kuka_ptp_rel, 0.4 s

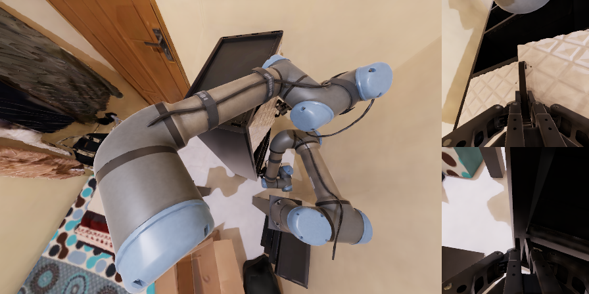R joints -82 -198 -110 33 126 -90, 245 -241 356, -15 57 -81, 99 14 -8, 11. L joints -136 -115 -77 -76 122 82, 466 -177 1100, 40 34 -85, -76 65 -9, 13. Camera 71 -20 1598, 31 15 -94, 18 -98 -10

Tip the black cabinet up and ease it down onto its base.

R: PTP_REL {A1 -1.59, A2 -0.29, A3 0.12, A4 0.43, A5 0.04, A6 -0.15}
R: GRIP(10.2)
L: PTP_REL {A1 0.30, A2 -1.11, A3 1.62, A4 -2.09, A5 -0.08, A6 -2.52}
L: GRIP(0.0)
